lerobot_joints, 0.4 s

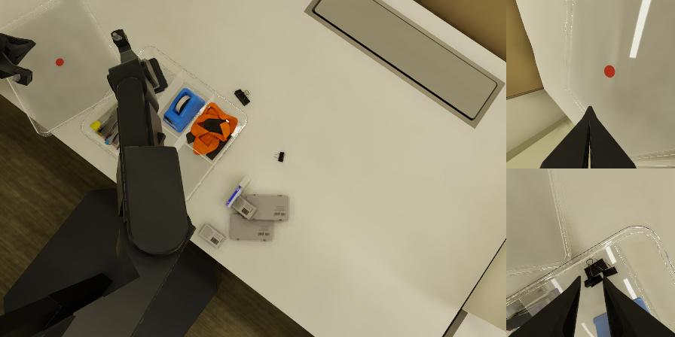R joints -60 -10 86 -37 -61 9 54, 520 145 31, 15 27 -95, 86 -50 0, 32. L joints 7 -53 -21 92 -26 -35 -17, 431 412 53, 70 1 -71, -71 0 -70, 0. Camera 432 -232 832, 10 7 -99, 60 -80 0
{"right_j1.pos": -59.8, "right_j2.pos": -9.6, "right_j3.pos": 85.7, "right_j4.pos": -37.5, "right_j5.pos": -61.1, "right_j6.pos": 9.0, "right_j7.pos": 54.2, "right_grip.pos": 32, "left_j1.pos": 6.6, "left_j2.pos": -53.0, "left_j3.pos": -21.1, "left_j4.pos": 91.8, "left_j5.pos": -25.7, "left_j6.pos": -34.6, "left_j7.pos": -17.1, "left_grip.pos": 0}

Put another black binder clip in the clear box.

{"right_j1.pos": -60.8, "right_j2.pos": -8.6, "right_j3.pos": 84.9, "right_j4.pos": -40.5, "right_j5.pos": -61.6, "right_j6.pos": 7.8, "right_j7.pos": 56.2, "right_grip.pos": 33, "left_j1.pos": 6.6, "left_j2.pos": -53.0, "left_j3.pos": -21.1, "left_j4.pos": 91.8, "left_j5.pos": -25.7, "left_j6.pos": -34.6, "left_j7.pos": -17.1, "left_grip.pos": 0}
